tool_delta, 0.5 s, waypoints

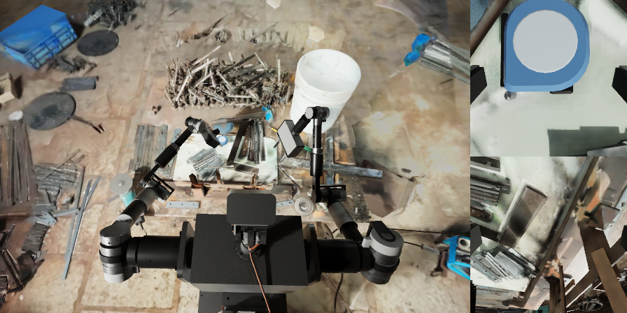R 199 1131 683, -34 94 -9, 26 1 -97, 80. L -113 1305 878, 41 88 23, 48 1 -88, 75. Camera 1364, -1 86 51, 100 1 0

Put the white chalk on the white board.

R605573520498507482494 L515501459500499499499
